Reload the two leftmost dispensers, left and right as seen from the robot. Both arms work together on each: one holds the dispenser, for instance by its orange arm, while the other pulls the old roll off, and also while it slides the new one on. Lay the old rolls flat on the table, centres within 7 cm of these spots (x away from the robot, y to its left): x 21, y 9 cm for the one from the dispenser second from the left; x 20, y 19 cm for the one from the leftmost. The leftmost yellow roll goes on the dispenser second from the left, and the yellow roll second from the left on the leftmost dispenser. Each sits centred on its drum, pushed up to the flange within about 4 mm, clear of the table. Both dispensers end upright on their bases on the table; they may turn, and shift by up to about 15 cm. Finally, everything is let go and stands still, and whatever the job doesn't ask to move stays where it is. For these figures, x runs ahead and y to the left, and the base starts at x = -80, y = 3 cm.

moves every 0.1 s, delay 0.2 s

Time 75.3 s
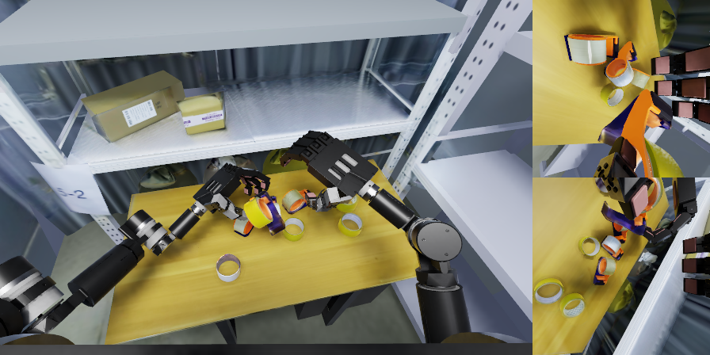C547 R530637373409542500502505600095e593650258 L490672383596484477473465410055e385641290 E500548

L415535498506501516500e439497491
L401538491506500518500e429493485
L398537483505501518500e429489480
L407533478502502516500e438486478
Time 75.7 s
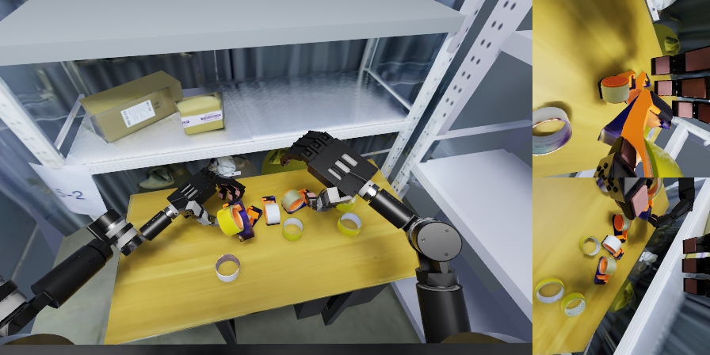C547 R530637373409542500502505600095e593650258 L462683382597504476479467408054e366639287 E500548

L426526479501501513500e451487480
L454515485501501508500e470491486
L482505494500500503500e489496494
L497501499
